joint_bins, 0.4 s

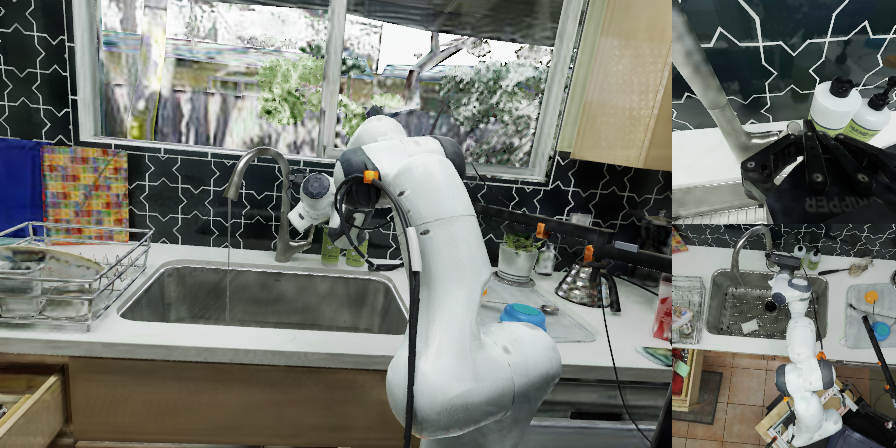R joints -21 33 -20 -89 -72 173 -90, 701 -497 149, 52 -70 -49, -80 -59 -1, 0. Camera -127 486 473, 60 -77 -24, -77 -63 10

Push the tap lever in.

128 130 131 131 131 125 125 0
